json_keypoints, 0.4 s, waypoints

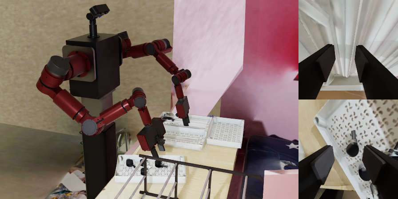R 509 -358 80, 27 16 -95, -21 -95 -22, 46. L 526 132 28, 26 2 -97, -8 100 0, 33. Camera 938 -1681 851, -32 88 -34, 94 34 0
{"right": {"points": [476.1, -377.1, 193.3, 516.1, -326.0, 87.0, 501.9, -389.2, 72.1]}, "left": {"points": [495.3, 129.3, 143.6, 524.0, 158.5, 27.8, 528.2, 105.6, 27.6]}}

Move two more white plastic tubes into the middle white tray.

{"right": {"points": [476.2, -377.2, 193.3, 516.1, -326.2, 87.0, 502.0, -389.3, 72.1]}, "left": {"points": [495.3, 129.0, 135.5, 524.2, 157.7, 19.6, 528.1, 105.6, 19.5]}}
